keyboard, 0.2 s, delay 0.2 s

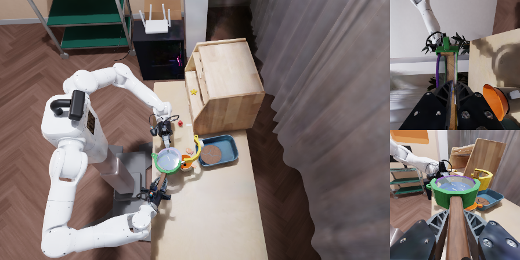R -152 1231 355, 23 36 90, 97 0 -25, 24. L -129 1234 522, 19 6 -98, 2 100 6, 3. Camera 1431, 1 89 46, 100 -1 0

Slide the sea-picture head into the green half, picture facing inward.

R> x24 L> a2 s5 x3
